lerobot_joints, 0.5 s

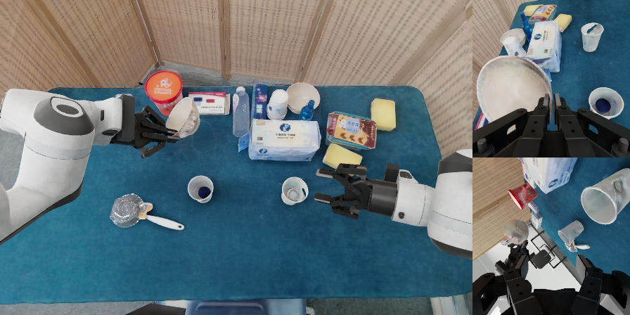R joints 18 6 -36 -143 76 101 -69, 451 -169 215, 19 92 -35, -62 -16 -77, 62. L joints 26 4 -14 -134 -63 125 94, 531 214 222, 25 -70 -66, -97 -19 -17, 6. Camera 249 16 858, 36 4 -93, 13 -99 1
{"right_j1.pos": 17.8, "right_j2.pos": 6.2, "right_j3.pos": -36.0, "right_j4.pos": -143.3, "right_j5.pos": 75.7, "right_j6.pos": 100.7, "right_j7.pos": -68.7, "right_grip.pos": 73, "left_j1.pos": 25.7, "left_j2.pos": 3.6, "left_j3.pos": -13.7, "left_j4.pos": -134.4, "left_j5.pos": -62.7, "left_j6.pos": 124.8, "left_j7.pos": 94.5, "left_grip.pos": 7}

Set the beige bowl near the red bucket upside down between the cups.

{"right_j1.pos": 16.5, "right_j2.pos": 4.2, "right_j3.pos": -35.7, "right_j4.pos": -145.1, "right_j5.pos": 81.2, "right_j6.pos": 93.6, "right_j7.pos": -85.6, "right_grip.pos": 73, "left_j1.pos": 26.6, "left_j2.pos": -0.5, "left_j3.pos": -12.6, "left_j4.pos": -140.5, "left_j5.pos": -71.3, "left_j6.pos": 109.5, "left_j7.pos": 98.6, "left_grip.pos": 0}
